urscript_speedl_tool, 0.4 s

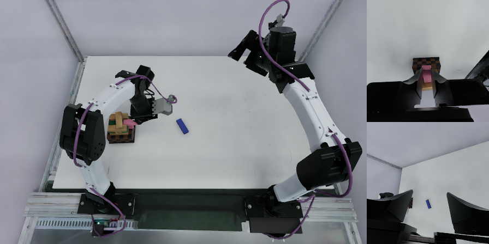R 201 618 598, -27 46 85, 85 53 -2, 92. L -177 844 478, 16 99 -1, 6 -2 -100, 23. Camera 945, 0 87 49, 100 1 0

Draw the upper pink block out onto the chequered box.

speedl(in_tool([0.000, 0.000, 0.000, 0.00, 0.00, 0.00]), a=5) # right
rq_move(0) # right
speedl(in_tool([0.079, 0.000, 0.012, 0.02, -0.06, 0.02]), a=5) # left
rq_move(220) # left
